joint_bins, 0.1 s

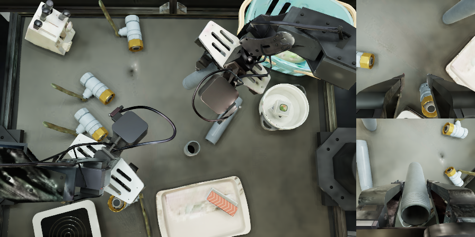R joints -31 2 11 13 56 -92, 193 -73 187, 0 42 -91, 54 76 35, 33. L joints -4 -2 24 10 59 -59, 8 101 133, 11 -20 -97, -60 -80 10, 31. Camera 15 -5 734, 15 -2 -99, 1 -100 2

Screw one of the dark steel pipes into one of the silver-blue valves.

128 128 128 128 128 128 0 117 130 127 139 134 104 236
